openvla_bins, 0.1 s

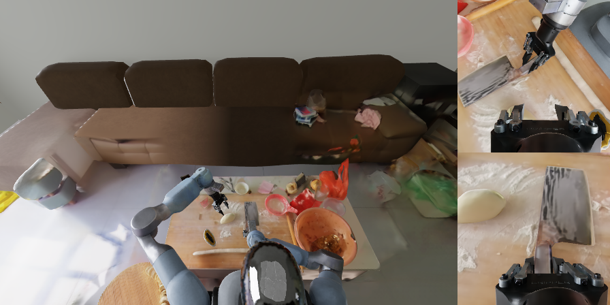R 128 519 1252, -4 24 97, 99 -11 7, 29. L -19 359 1156, 39 78 49, -52 63 -58, 51. Camera 1297, -3 -69 -72

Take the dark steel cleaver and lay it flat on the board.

128 128 128 128 128 128 0 128 128 128 128 128 128 128
